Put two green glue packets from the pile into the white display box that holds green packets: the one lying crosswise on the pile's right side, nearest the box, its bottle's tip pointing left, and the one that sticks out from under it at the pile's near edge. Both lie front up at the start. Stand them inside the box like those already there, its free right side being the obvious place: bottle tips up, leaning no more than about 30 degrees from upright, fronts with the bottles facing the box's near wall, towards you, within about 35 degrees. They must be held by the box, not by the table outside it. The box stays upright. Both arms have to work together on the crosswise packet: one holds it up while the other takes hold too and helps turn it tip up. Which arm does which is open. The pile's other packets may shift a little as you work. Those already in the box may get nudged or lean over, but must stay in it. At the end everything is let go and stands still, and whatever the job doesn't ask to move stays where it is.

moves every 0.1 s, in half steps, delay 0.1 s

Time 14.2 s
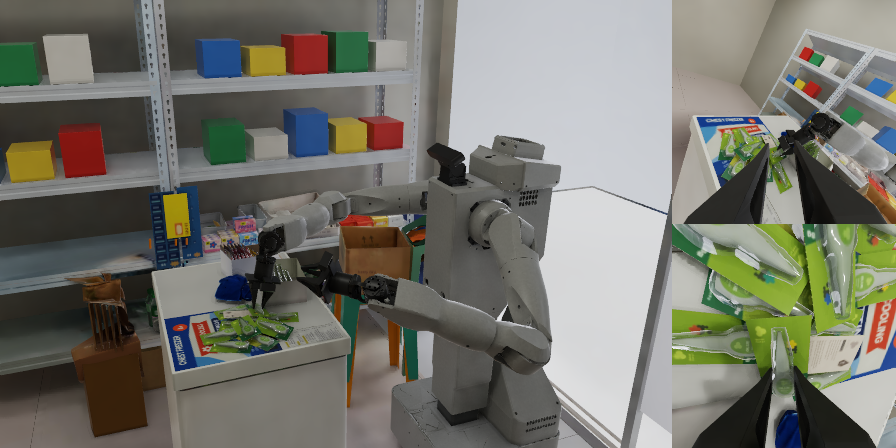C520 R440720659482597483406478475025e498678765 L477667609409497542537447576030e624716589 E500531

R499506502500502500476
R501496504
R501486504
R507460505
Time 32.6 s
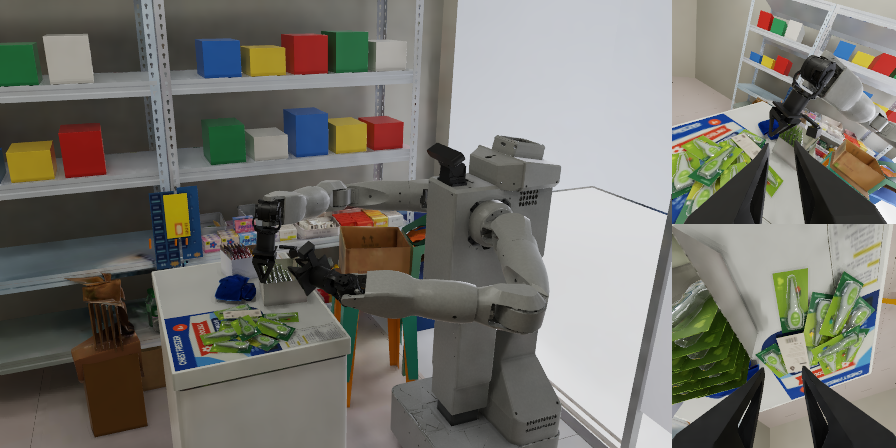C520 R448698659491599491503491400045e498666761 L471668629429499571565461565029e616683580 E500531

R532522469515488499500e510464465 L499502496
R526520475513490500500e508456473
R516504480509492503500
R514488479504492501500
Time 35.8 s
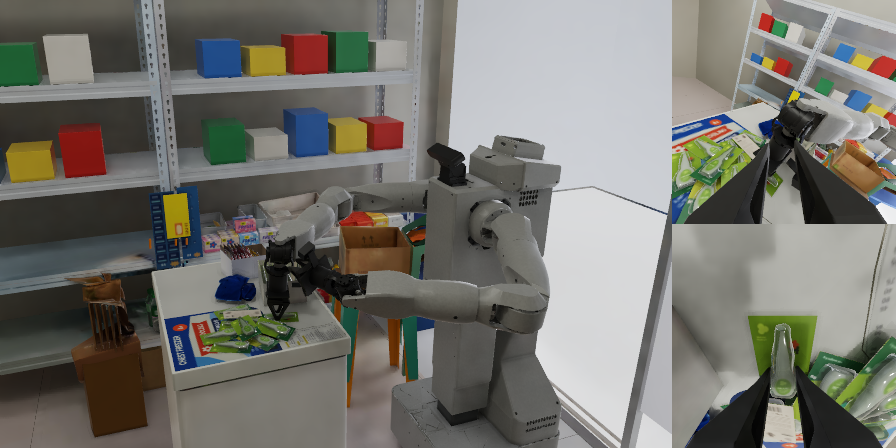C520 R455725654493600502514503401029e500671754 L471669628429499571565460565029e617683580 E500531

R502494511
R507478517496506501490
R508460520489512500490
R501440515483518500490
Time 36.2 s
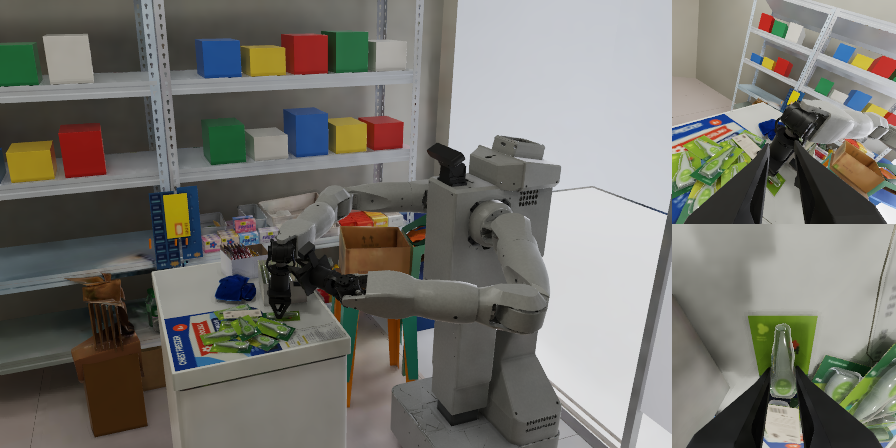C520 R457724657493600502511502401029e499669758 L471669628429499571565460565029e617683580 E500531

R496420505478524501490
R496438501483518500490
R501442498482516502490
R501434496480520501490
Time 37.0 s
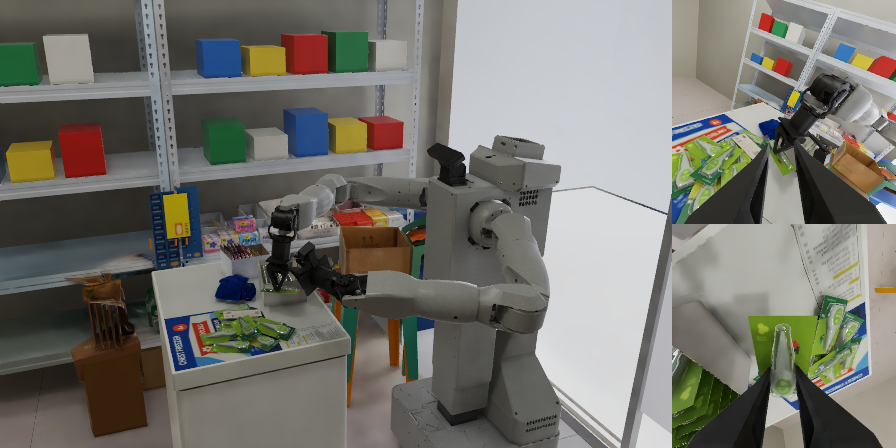C520 R456698657488597477481475405029e496662772 L471669628429499571565460565029e617683580 E500531

R496442505480520501490e497474537
R490442511477526500490e499478544
R478452526474530501490
R469462538471530502490
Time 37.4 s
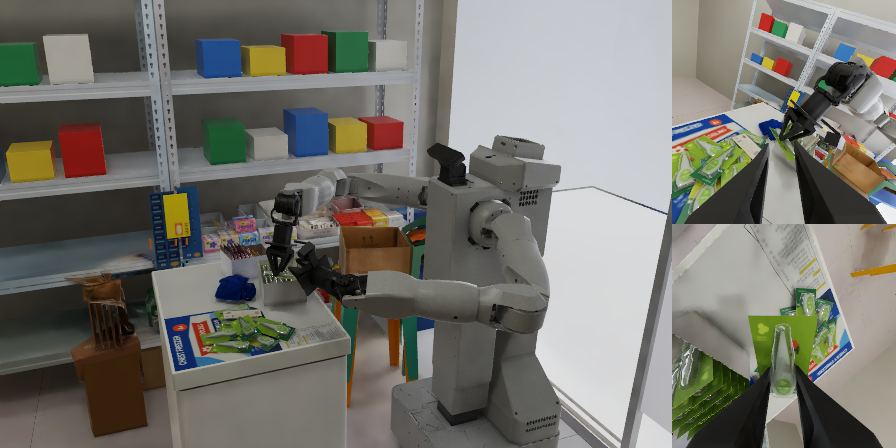C520 R455688658483592465467462414029e496659779 L471669628429499571565460565029e617683580 E500531

R465474545474530501490
R464480547474530501490
R465486543475530499490 L493498512500498500500
R469486544475528499490 L487498525501496498500
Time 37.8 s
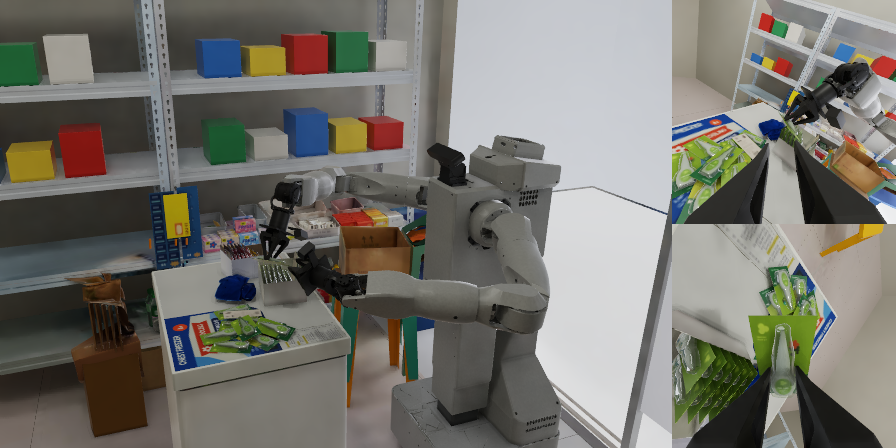C520 R448682666473584453451446431029e496662792 L470669628428499570564460566029e616683580 E500531

R470486540475526499490 L477494547501494498500
R474484537477524500490 L470490570501494496500
R479492529484520498490 L473488569
R483494524485518499490 L474486567501498498500
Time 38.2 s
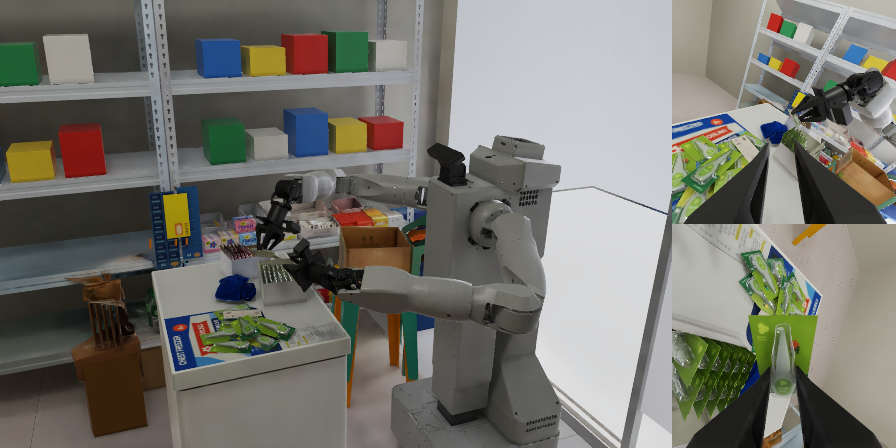C520 R442679674464576446441436450029e497666801 L465669638425501567560457568029e612684581 E500531

R481490523483518500490 L467484562501492498500
R482488525483518500490e506534525 L467484569501492498500e453518517
R478490530483520500490e507536528 L468482578501496498500e448520521
R477494528481520499490 L467494579501496496500
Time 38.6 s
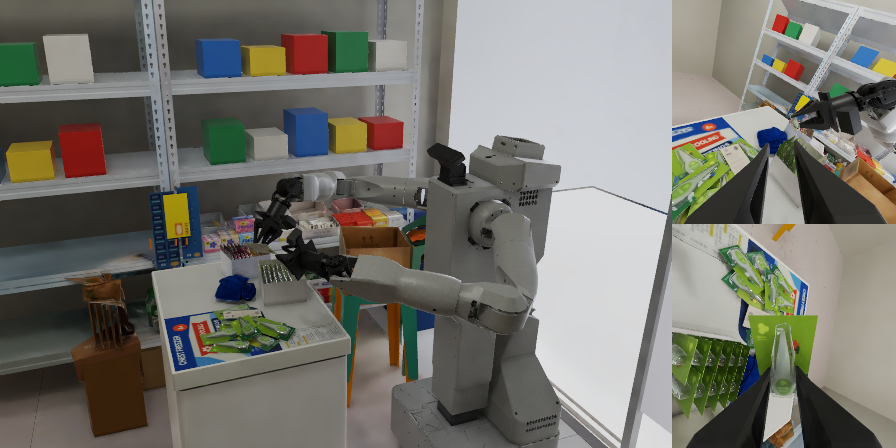C520 R438674678455568442437430467029e498671806 L458664648421501561555457572029e604685584 E500531

R482498527484518498490 L466506575502494494500
R489504517490512498490 L482500549
R490496516492510499490 L485494541501498498500
R489492513489510500490 L483494534
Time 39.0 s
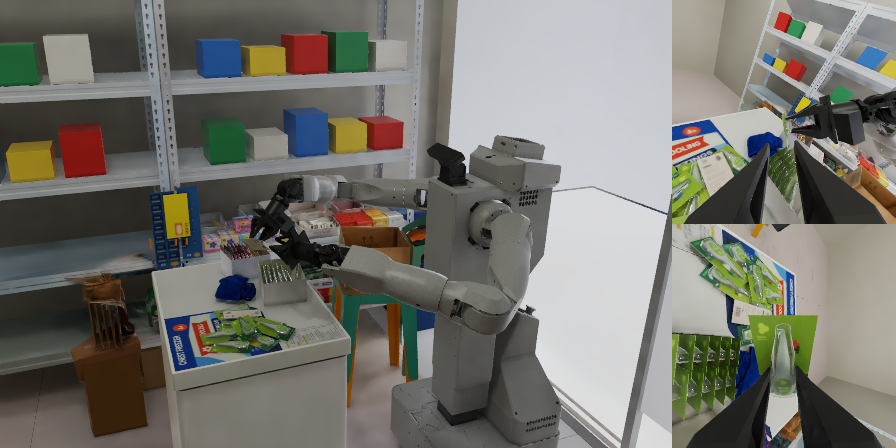C520 R435675682450564441433429479029e499675810 L454665660419504559551454573029e596687588 E500531

R488488515489510500490 L481492536501496498500
R491494514492510499490 L485490537
R492500510494508500490 L489492530500498500500e476512515
R496500505494506500490 L490494522e481512512
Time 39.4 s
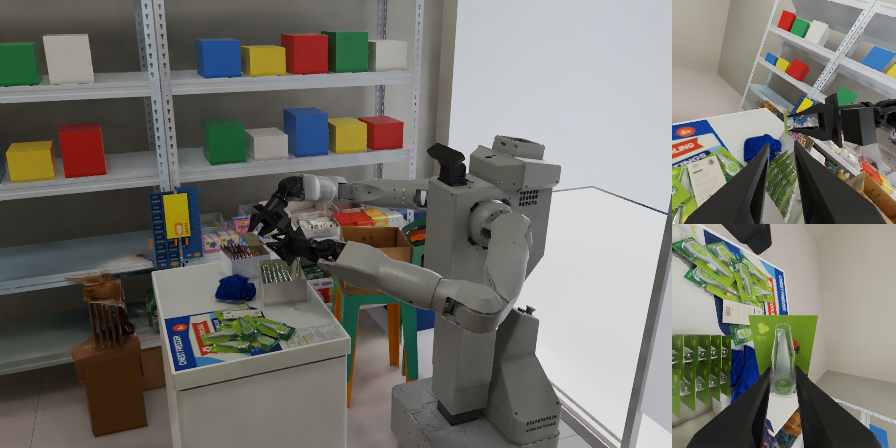C520 R433672685446559441433427489029e500677812 L450663665417504556548453574029e591688590 E500531

R496498505494504500490 L493498521501498498500
R495496507496504501490 L493504519
R495498509496504499490 L494502517
R495496507496506499490 L493500519
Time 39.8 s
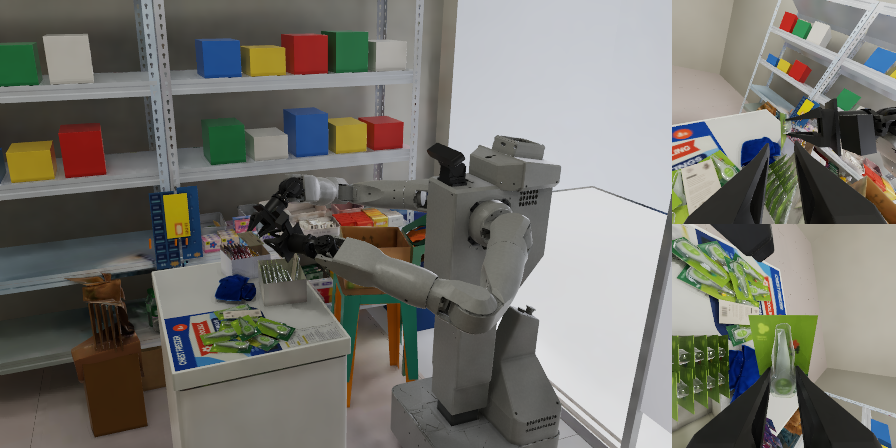C520 R432672686444558441432427492029e500679813 L449663668417505555547453575029e589689591 E500531

R496496505496504501490 L495500515
L496500511
hold
hold
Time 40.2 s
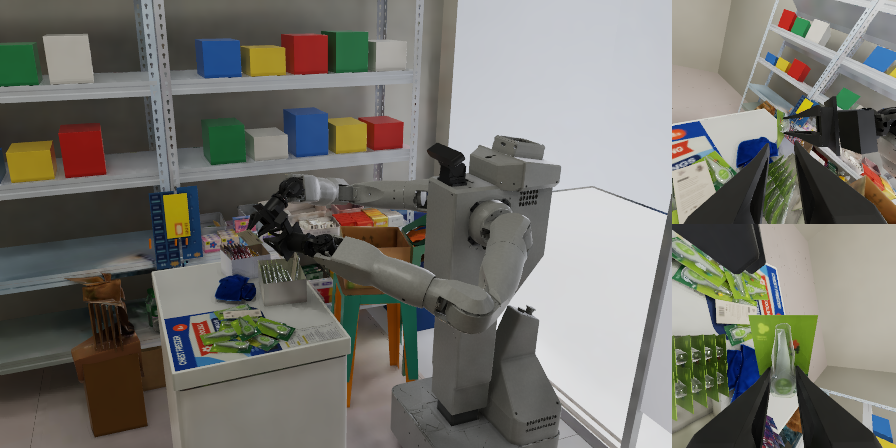C520 R432672686443557441432427494029e500679813 L448664669417505556547453574029e587689592 E500531

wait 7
L487502508504502499500
L475504516508506501500
L456506533513510500500
L444508543516514502500
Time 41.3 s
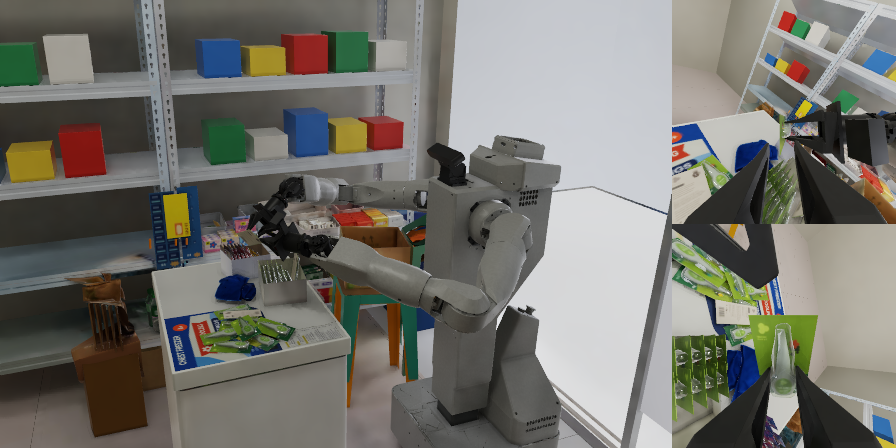C520 R432671686443557441432427495029e500679813 L443663671419502558549450571029e583690595 E500531

L458510534511510500500
L471510528505504498500
L477502522
L483500513e482514519
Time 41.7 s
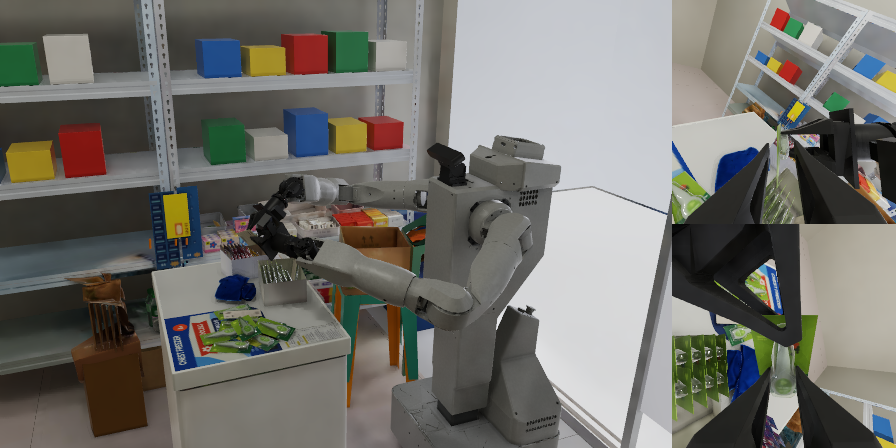C520 R432671686443557441432427495029e500679813 L436665677421499562552446566029e576692601 E500531

L493498508e491512512
L501500504502502501471
L502508501500502500471
L502506501500500500485
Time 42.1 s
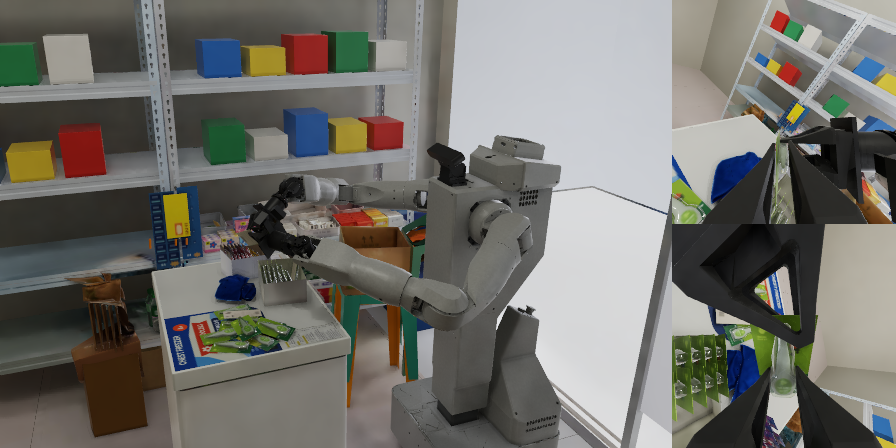C520 R432671686443557441432427495029e500679813 L435664678421498562553447566009e574692602 E500531

L500506500501500498492
Re499488504 L501504503500502500492
Re499488504 L500502500502502501492
R499498504496504501490 L499500502496502499492
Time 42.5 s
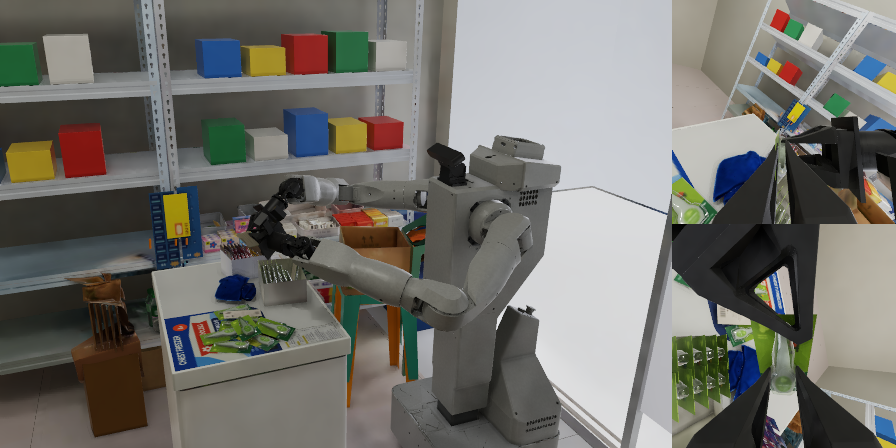C520 R432673686444557441431427495029e500680814 L435665678422499562553446566008e574692602 E500531

R499496504489504500490 L501492504491504501492
R501490504477508500490 L500488511478508501492
R499492508470514500490 L498488516468512499492
R500496513466516500490 L497486520463514497493
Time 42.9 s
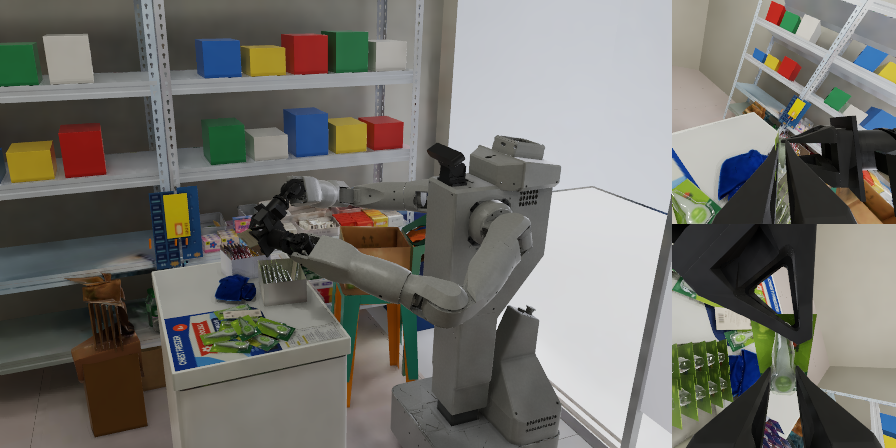C520 R433672687441550436431428508029e502686815 L435663679425506566557455569008e572687602 E500531

R500502513464516500490 L497482525463516497493
R500502513461516501490 L497482525462516499493
R500504511462516499490 L498486523462514499493
R503506510460518498490 L500490519460514498493
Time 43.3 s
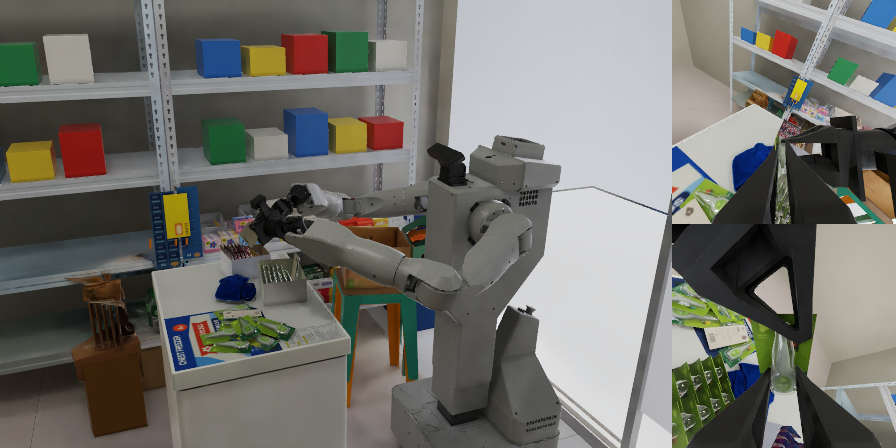C520 R433670690435534432433433532029e506700816 L435659684432524570564472572008e567676604 E500531

R504504506460518498490 L500488519458514498492
R504504506460518498490 L500488519458514498492
R504504508458518498490e527566489 L499490521458514498492
R504504508458516498490e528560487 L499490521460514498492
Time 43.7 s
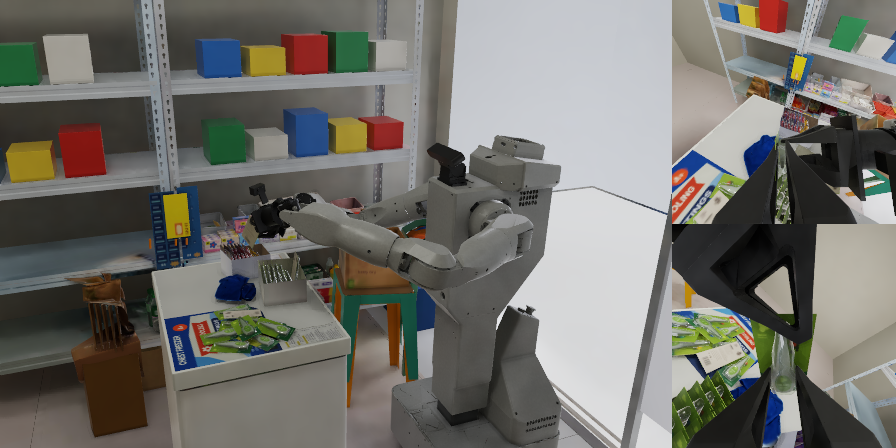C520 R434670690427516433437446556029e511716812 L435658688440543567572492569008e563663609 E500531

R501498509462516499490 L498486523462514499493
R501492509464516500490 L498482518464512500493
R504494501464514500490 L500484517464512500492e488416534
R502496501475510499522 L500488513473508499492e492432527
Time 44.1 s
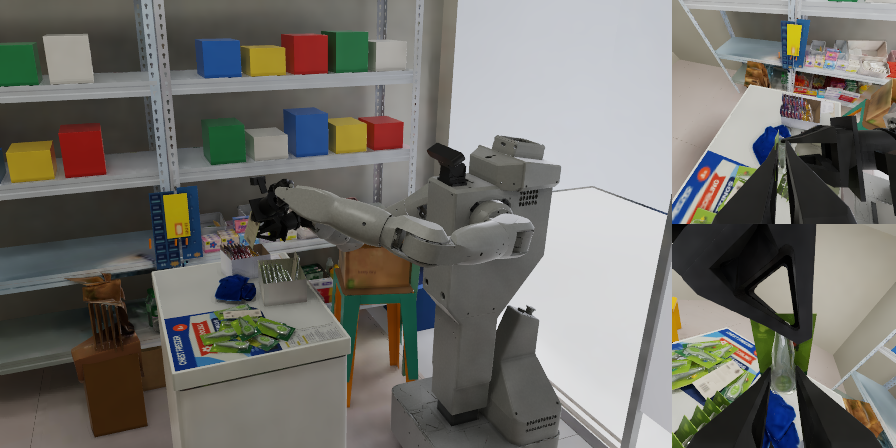C520 R434669693420499440444465575030e517727808 L435657694448561560579508561008e559650615 E500531

R502496501481508500522e509516488 L500486506480504501493
R511494506492504499519e502502507 L501486504491502501493
R521500507 L500492500
R536506524 L499498497
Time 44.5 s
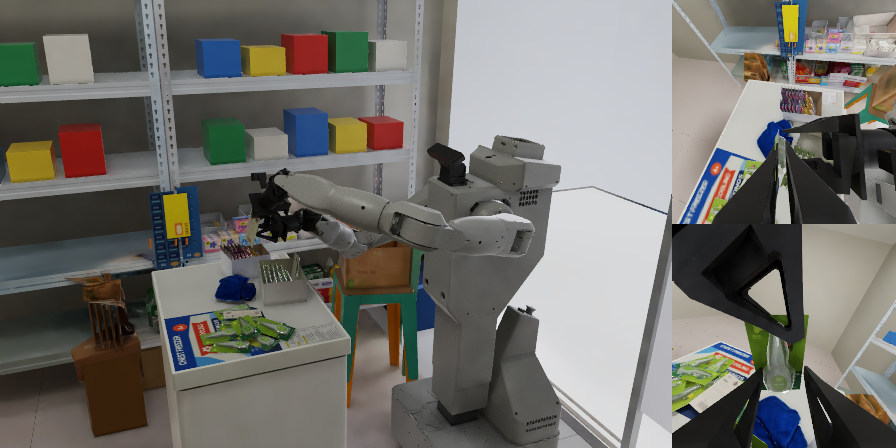C520 R435666695418494443447469579049e520731808 L435656694448564557580512559008e558644617 E500531

R547508536
R533512555504500499500 L506502506496504499492
R512510566508500501500 L516508514493508495492
R499506555508500501500e506470570 L512506513494506498492
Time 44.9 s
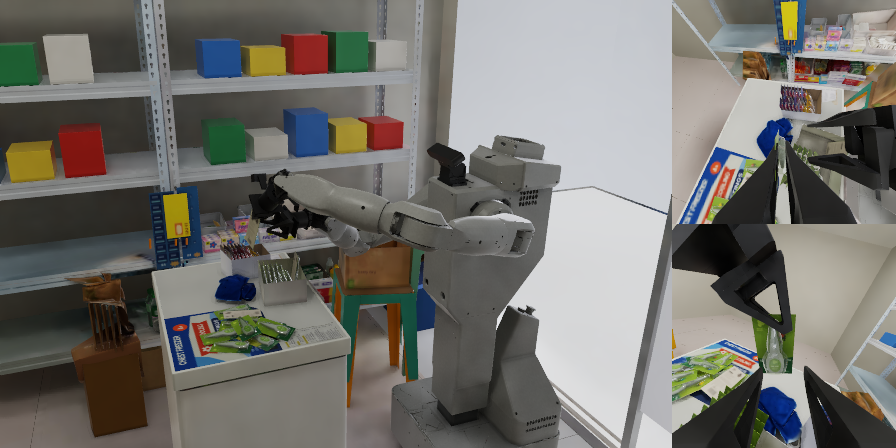C520 R441667706418495443447467578049e523730818 L437658694451567556581511557008e559643617 E500531

R487502553508500501500e505462570 L521506525492510497492
R482502555508498501500 L534518536488514493492
R476496568510500502500 L540522542486518491492
R482496549506502500500 L526510533491512495492
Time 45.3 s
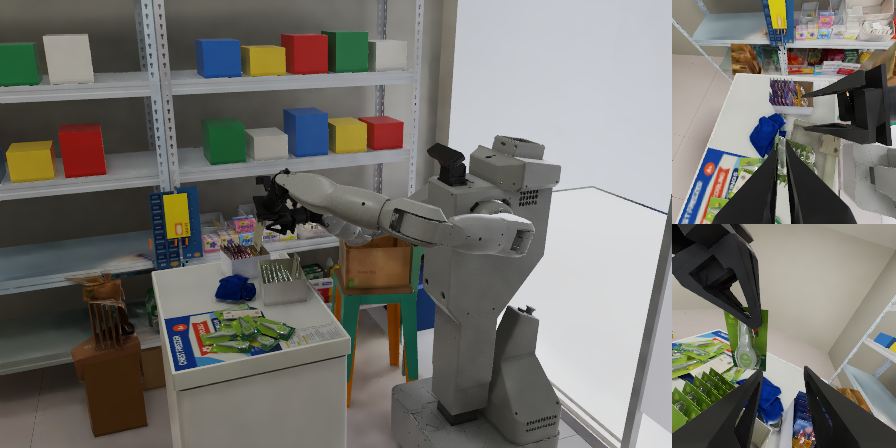C520 R437665718418497443448462577049e525725830 L443662701460573556587511548008e558641619 E500531

R481500546506502500500 L525510530491512497492
R482504551508498501500 L535520534488516493492
R476506568511500500500 L543526541484520490492e488498517
R476502553506504500500 L526512533491512495492e489508513
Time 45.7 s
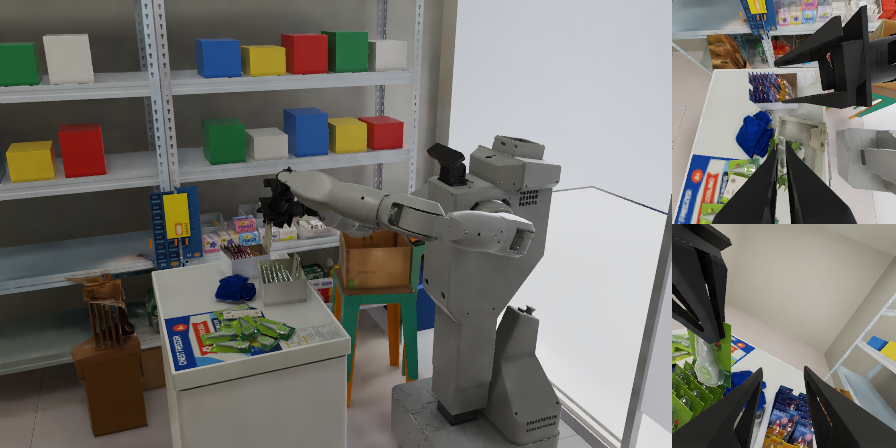C520 R435666726419499442448458574049e527720838 L448666704468579552591510540008e557639621 E500531

R478498549506502500500 L526518535493512495492
R482500551508498501500e516462549 L531536532490514492492
R476502568511500500500 L535540534486516491492
R476502555506504500500 L523518530491512495492
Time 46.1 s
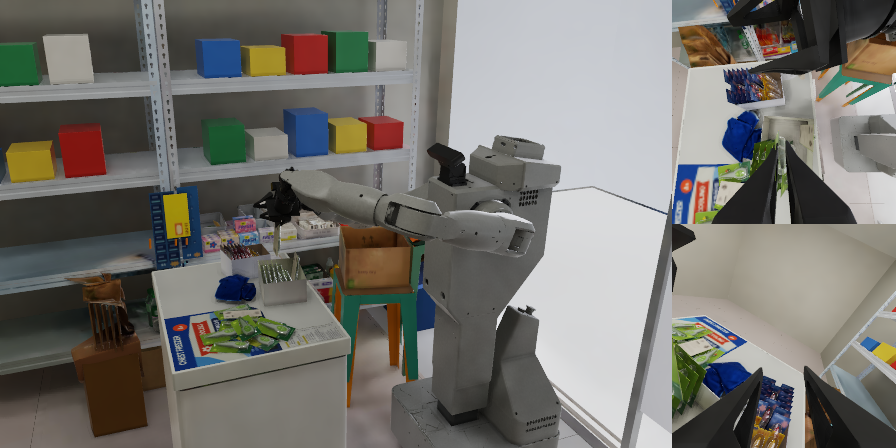C520 R430665737418501442449453572049e530714847 L454673710478584550595507531008e555640623 E500531

R482500543504502499500 L515504523494508500492e491512507
R488502534504498499500 L510502512e493516502
R486508538507498498500 L507512509499502497492
R484504539 L508520503498502495492
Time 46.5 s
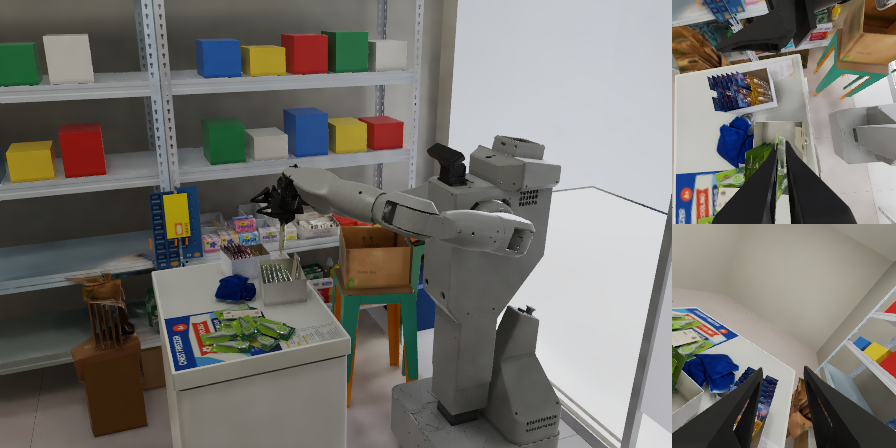C520 R427664745418502443450450570049e532709853 L457673715480585548596508526008e554640625 E500531

R487500529504502499500 L505512504
R491504518 L505504504498502499492
R495504515 L503502503
R495504513 Le496512501
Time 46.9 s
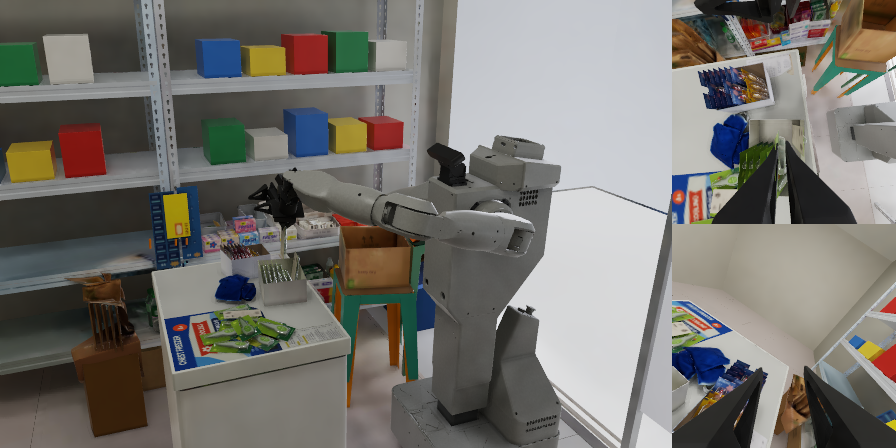C520 R426663750417502444451448570049e534706857 L457675715481586548596507526008e554641625 E500531

R493506514503500499500 Le496514501
R493502514
R495502515
R497502508
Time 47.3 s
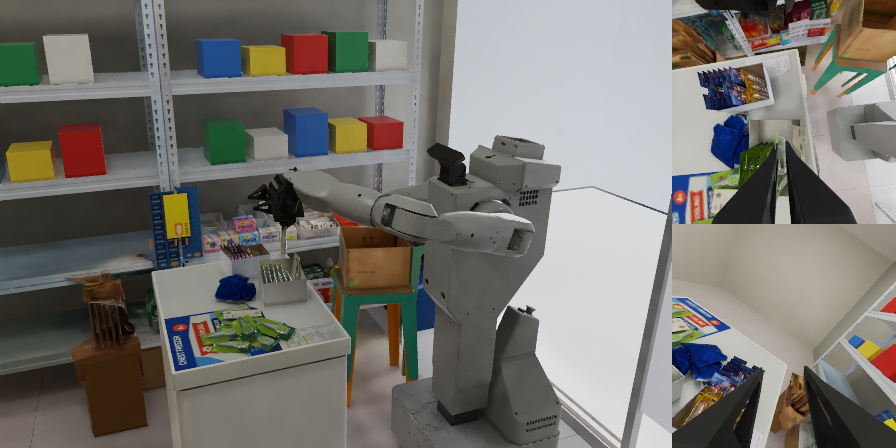C520 R424663752417503444451447569049e535705858 L457675715481586547596507525008e553642625 E500531

R499504504
R499504497
R499506497
R499504497
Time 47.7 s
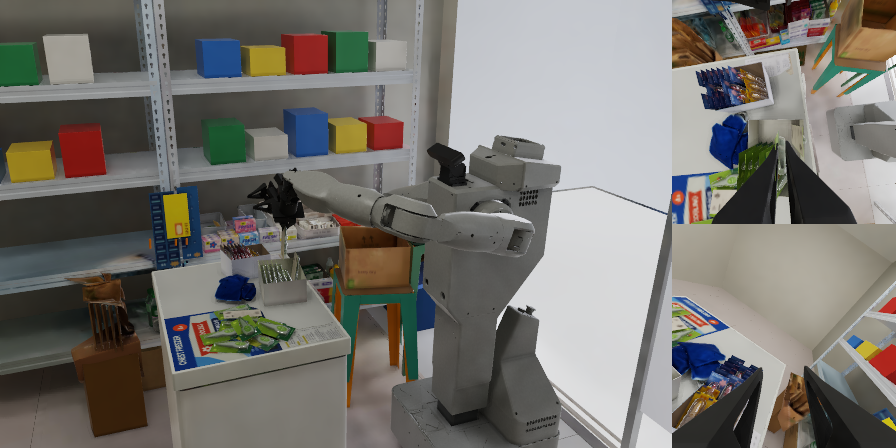C520 R424663753417503444451447569049e535704859 L458675715481586547597507525008e553642625 E500531

R501504498
hold
hold
hold
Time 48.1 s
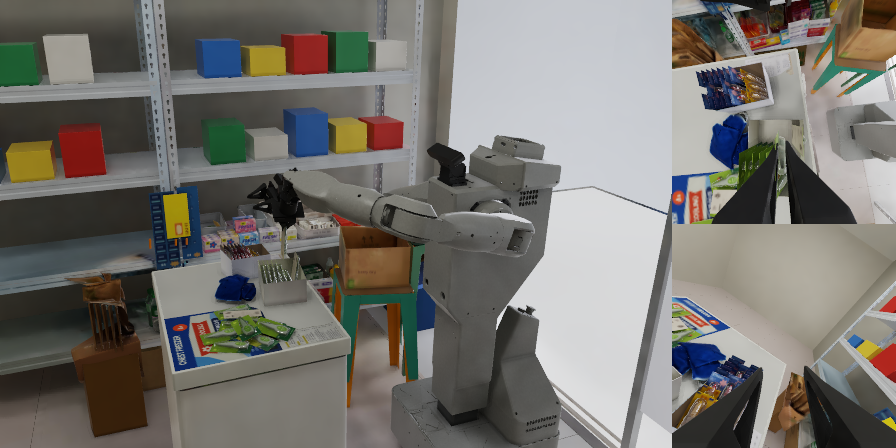C520 R424663753417503444451448570049e535704859 L458675715481586547597507525008e553642625 E500531

L501510503503500499492
L504520508
L505544508503502499492
L508560507
L506572500
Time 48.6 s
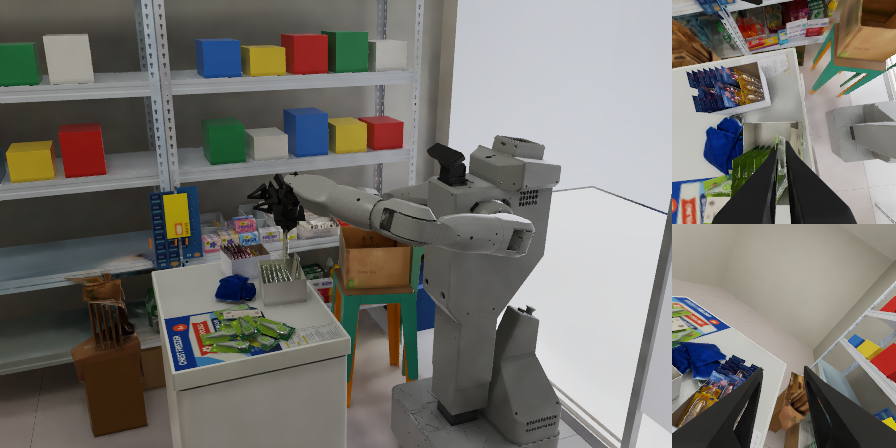C520 R424664753417503444451448570049e535704859 L459682717482586548597506524008e553646624 E500531

L504574495
L504570495
L504570495e500554489
L503556497e499548491
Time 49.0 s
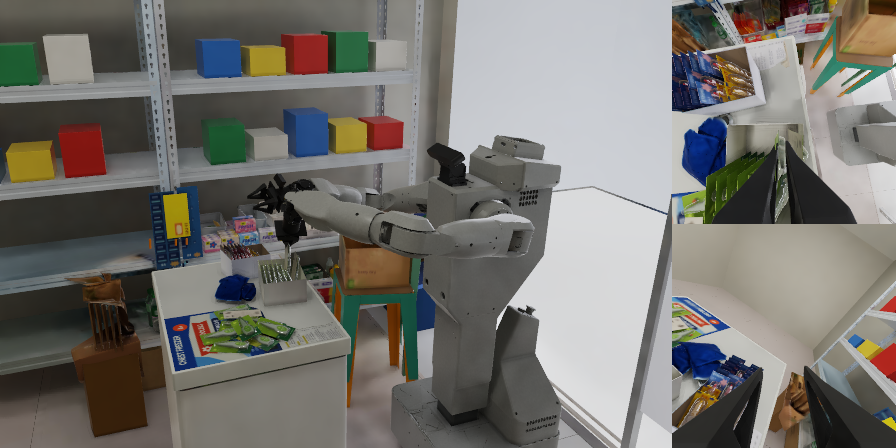C520 R424664753417503444451448570049e535704859 L460695717483586549597506524008e553654622 E500531

L501546496
L501528496
L499514497
L497506497500500500514
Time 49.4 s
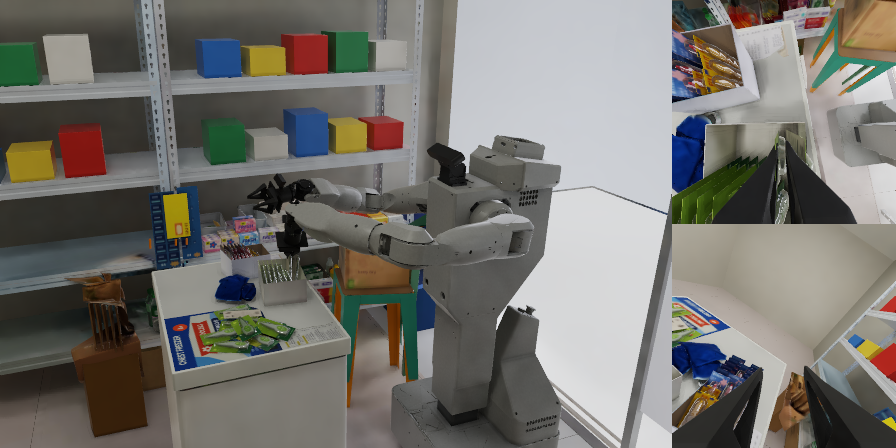C520 R424664753417503444450448570049e535704859 L461701717483586549597505524008e552659621 E500531

L495504496500500500512
L494502498502500501510
L494502498
L497496497
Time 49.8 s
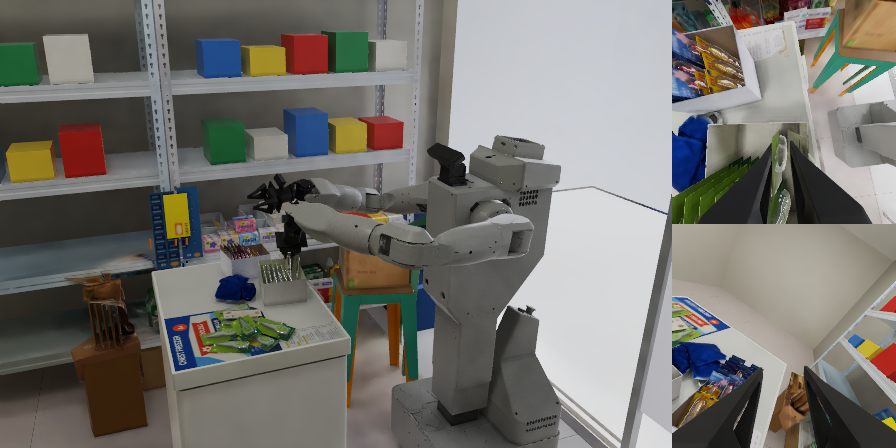C520 R424664753417503444450448570049e535704859 L460702717483585549597505524019e553659621 E500531

L499486496
L502464490
L501444485
L499420480
